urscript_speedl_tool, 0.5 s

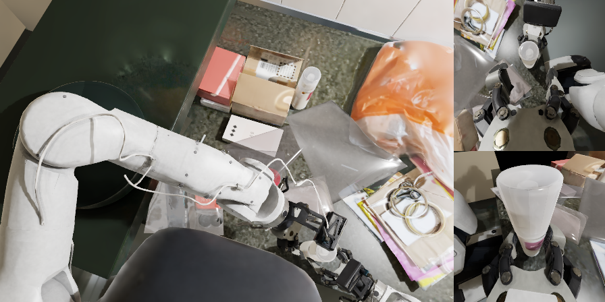R 236 890 -8, -74 23 64, 65 0 76, 55. L 186 765 20, 62 71 -34, -48 0 -88, 71. Camera 987, 0 96 29, 100 0 0

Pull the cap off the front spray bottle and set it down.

speedl(in_tool([0.000, 0.000, 0.000, 0.00, 0.00, 0.00]), a=5) # right
rq_move(225) # right
speedl(in_tool([0.000, 0.002, 0.078, 0.00, 0.00, 0.00]), a=5) # left
rq_move(90) # left
